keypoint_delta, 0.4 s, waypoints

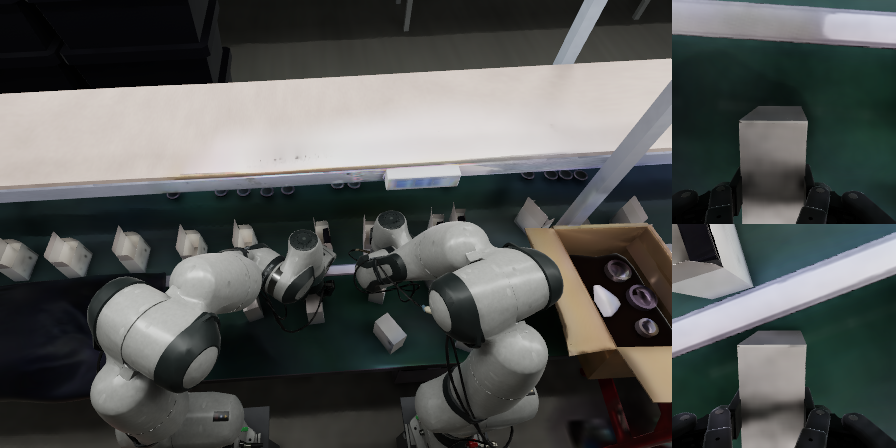R 126 1195 574, -1 100 0, 96 1 -29, 49. L -89 1165 492, 0 100 -1, 99 0 12, 48. Camera 1272, -1 83 55, 100 2 0

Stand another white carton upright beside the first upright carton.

R501479499504500497496500500 L503503503496499501505500503
